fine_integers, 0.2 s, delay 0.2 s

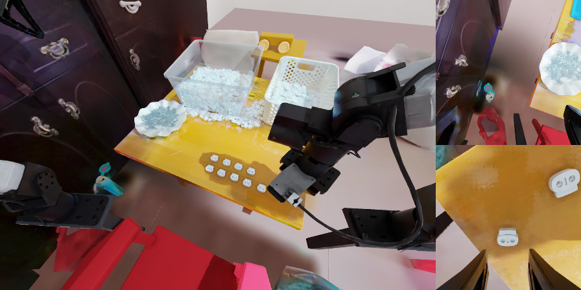R 91 -180 39, -1 -2 -100, 72 70 -2, 40. L 277 450 313, 45 1 -89, 0 -100 -1, 98. Camera -80 -1 425, 59 6 -81, 6 -100 -2
9054,-17971,3940,12196,28934,-270,4008,27722,44992,31263,-30467,29,-7223,9820

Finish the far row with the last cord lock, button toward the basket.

8711,-17970,1969,12141,28959,-294,4060,27711,44989,31278,-30467,29,-7227,9820
